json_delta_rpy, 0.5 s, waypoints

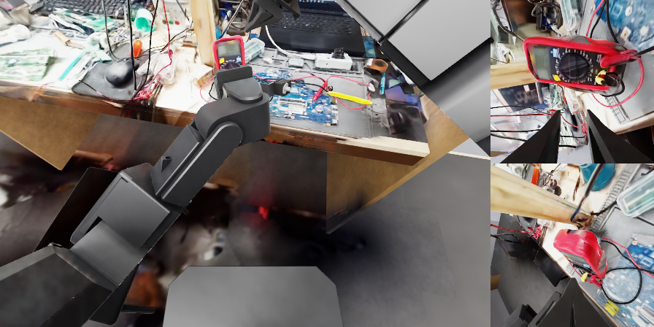R 705 17 162, 14 63 -77, 29 -77 -57, 0. L 611 66 91, 89 30 -35, -33 -10 -94, 26. Base. Camera 219 26 411, 51 0 -86, 0 -100 0

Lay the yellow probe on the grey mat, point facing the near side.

{"right": {"position": {"x": 0.0, "y": 0.0, "z": -0.1}, "rotation": {"roll": 0.0, "pitch": 0.1, "yaw": 0.0}}, "left": {"position": {"x": 0.0, "y": 0.2, "z": -0.1}, "rotation": {"roll": 0.1, "pitch": 0.1, "yaw": 0.0}, "grip": 0.28}, "base": {"forward": -18.6, "left": 16.3, "turn_left": 0.0}}
